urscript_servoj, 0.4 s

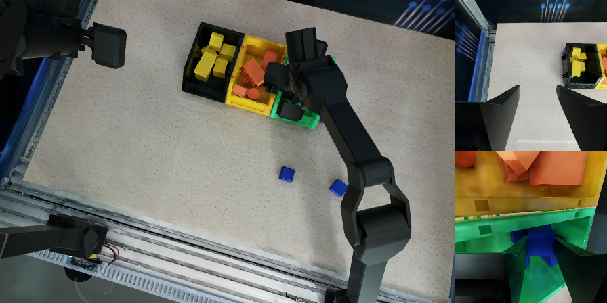R joints 27 134 110 -40 13 -64, 515 -90 59, 49 -1 -87, 87 -4 49, 28. L joints 3 90 94 -60 2 4, 394 323 262, 56 -1 -83, -2 -100 0, 49. Camera 150 0 750, 19 5 -98, 26 -97 0
servoj([0.4710, 2.3382, 1.9262, -0.6920, 0.2350, -1.1178]) # right
rq_move(173) # right
servoj([0.0580, 1.5677, 1.6385, -1.0423, 0.0403, 0.0643]) # left
rq_move(108) # left

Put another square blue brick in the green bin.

servoj([0.4723, 2.3302, 1.9182, -0.6885, 0.2358, -1.1179]) # right
rq_move(136) # right
rq_move(106) # left
